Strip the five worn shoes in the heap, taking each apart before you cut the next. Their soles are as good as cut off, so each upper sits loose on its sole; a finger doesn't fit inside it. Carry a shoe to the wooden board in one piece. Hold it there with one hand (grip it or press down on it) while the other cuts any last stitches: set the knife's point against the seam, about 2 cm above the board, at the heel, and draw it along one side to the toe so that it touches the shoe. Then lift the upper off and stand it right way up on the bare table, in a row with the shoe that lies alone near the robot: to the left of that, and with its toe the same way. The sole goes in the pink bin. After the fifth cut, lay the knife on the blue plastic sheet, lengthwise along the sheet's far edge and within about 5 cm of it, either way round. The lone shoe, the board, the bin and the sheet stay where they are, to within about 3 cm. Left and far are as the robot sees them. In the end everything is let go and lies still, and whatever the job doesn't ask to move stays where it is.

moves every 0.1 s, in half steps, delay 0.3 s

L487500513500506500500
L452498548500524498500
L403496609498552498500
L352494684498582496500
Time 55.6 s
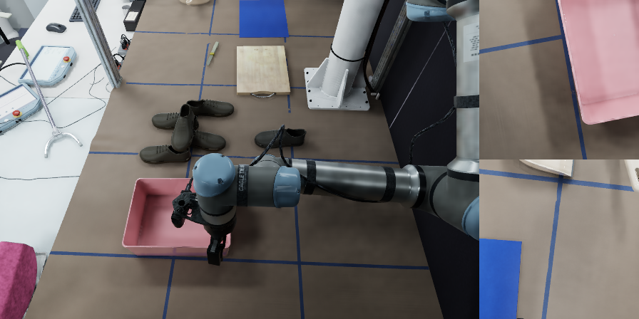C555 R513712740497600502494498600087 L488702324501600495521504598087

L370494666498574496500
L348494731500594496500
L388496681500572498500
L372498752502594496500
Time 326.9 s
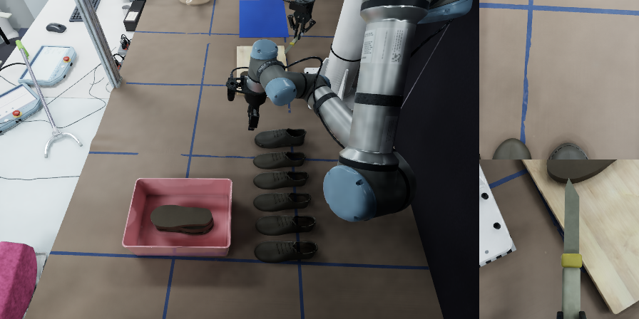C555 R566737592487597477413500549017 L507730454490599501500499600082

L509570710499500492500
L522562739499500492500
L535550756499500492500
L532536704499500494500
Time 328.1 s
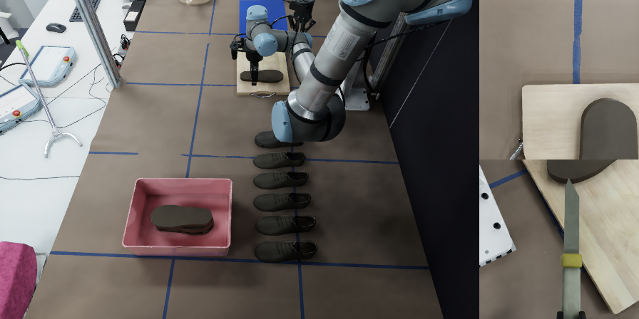C555 R566737592487597477413500549017 L515747534499600501500499600082

L507504513
L505504506
L504504502
L504504500
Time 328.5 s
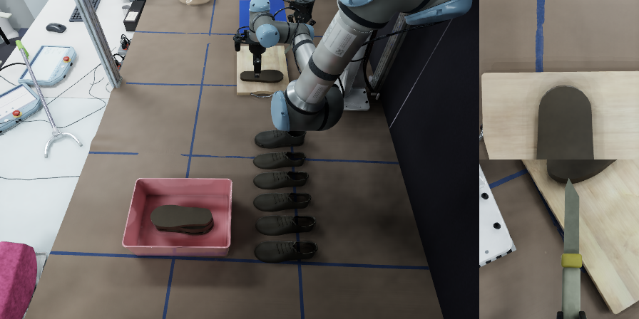C555 R566737592487597477413500549017 L517747540500600501500499600082

L502504498
hold
hold
hold
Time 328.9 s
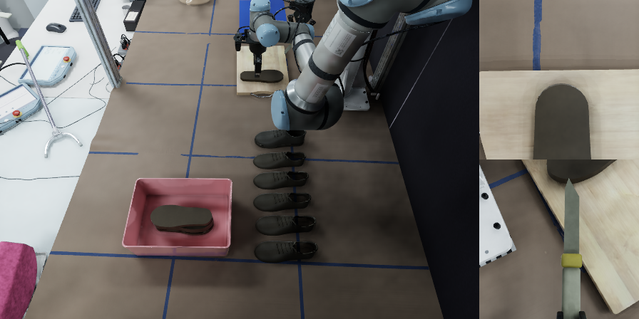C555 R566737592487597477413500549017 L518747541500600500500500600082

hold
L498512500
L496524500
L494534501
L494540501
L496536502
L496532502
L498524502
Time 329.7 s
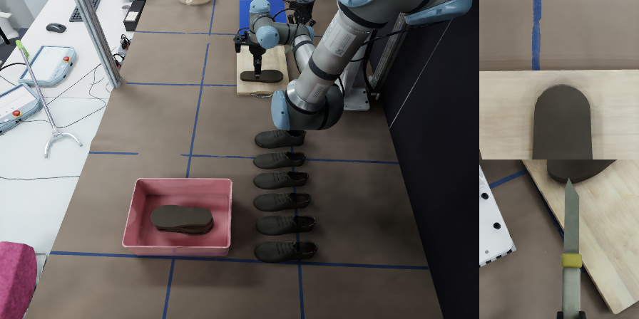C555 R566737592487597477413500549017 L517750541500600500500500600082

L498518502
L500510502
L500506504
L500502504500502500460
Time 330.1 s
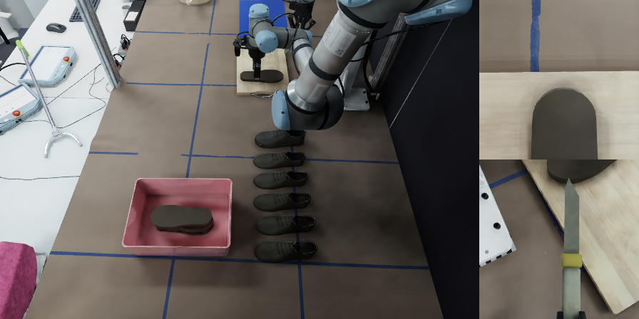C555 R566737592487597477413500549017 L517754540500600500500500600082

L500500502500502500460
L500498504500502500460
L500498504
L500498504500500500460
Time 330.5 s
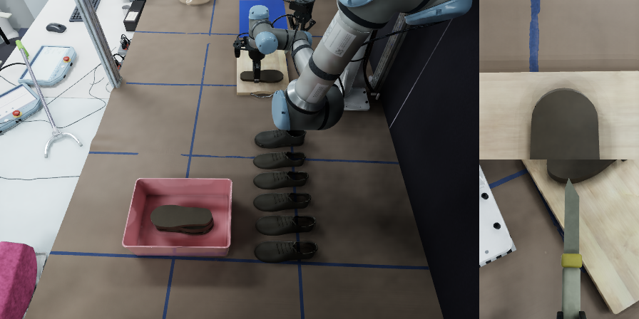C555 R566737592487597477413500549017 L517755540500600500500500600082

L500498502500500500460
L500486502500500500460
L500474500500500500460
L500464500
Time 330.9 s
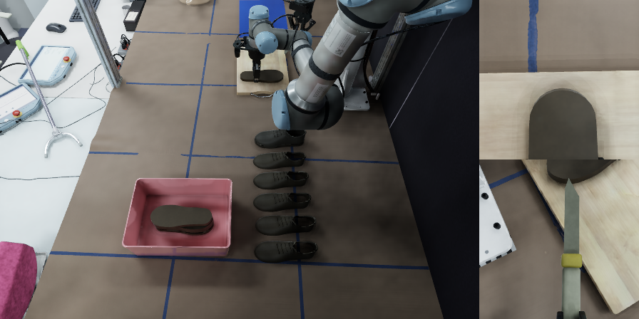C555 R566737592487597477413500549017 L517755541500600500500500600063

L498454500
L498450500
L496448500
L496460500
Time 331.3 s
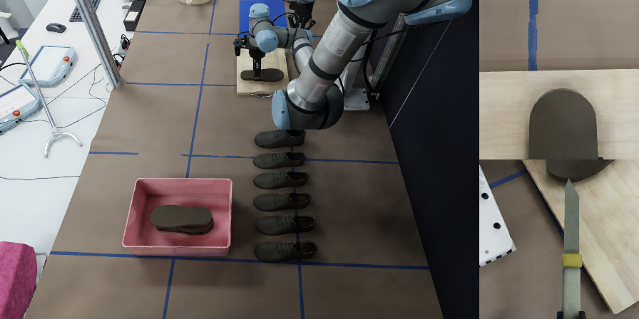C555 R566737592487597477413500549017 L517752541500600500501500600063

L496470500
L496482498
L498488498
L498492498
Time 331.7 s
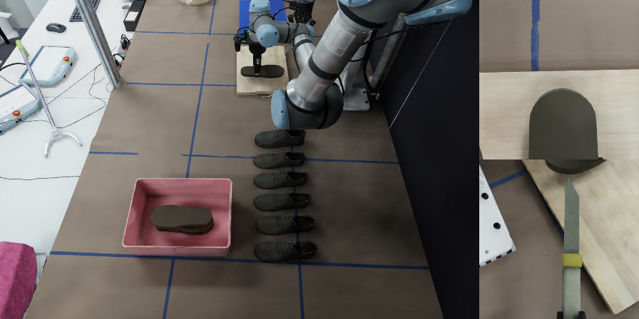C555 R566737592487597477413500549017 L517747541500600500501500600063

L498496498
L498498498
hold
hold
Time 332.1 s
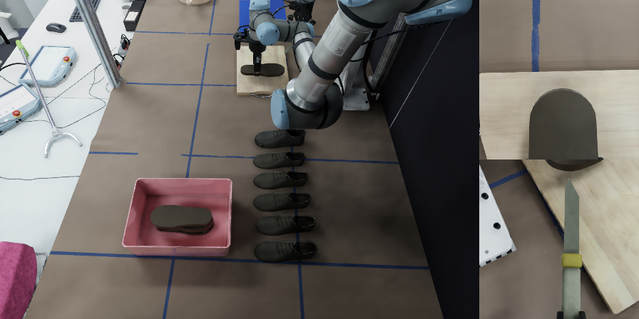C555 R566737592487597477413500549017 L517746541500600500501500600063

hold
hold
hold
hold
hold
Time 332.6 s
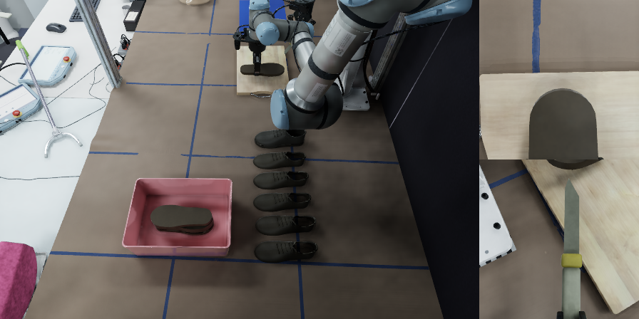C555 R566737592487597477413500549017 L517746541500600500501500600063

L482502484
L438502431496502500490
L372502351494502501490
L303492257490504501490
L328490283492504501490
L372488333494504501490
L349474277494502499490
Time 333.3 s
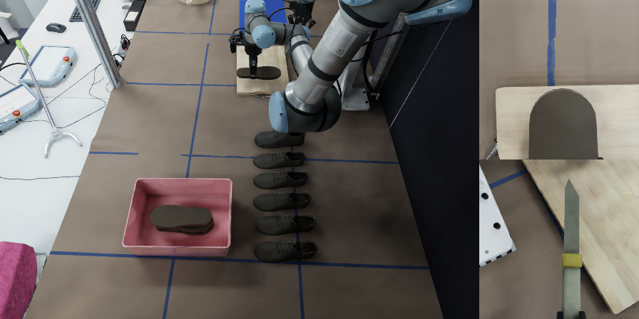C555 R566737592487597477413500549017 L507746530500600498501502600063

L388476325
L345454227496502498490
L380458280
L358432192
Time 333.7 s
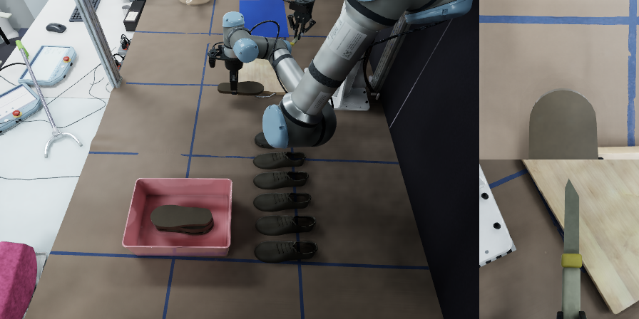C555 R566737592487597477413500549017 L488745504500600495502505600063

L394442259
L425454318
L422430258502500498490
L443444312
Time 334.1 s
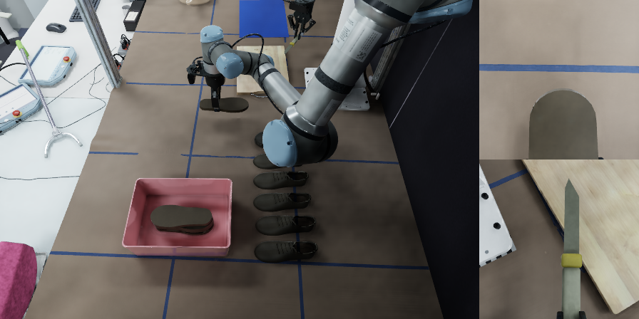C555 R566737592487597477413500549017 L472739473500600494503506600063

L438414233504498498490
L455430289
L463410242506498499490
L476430305
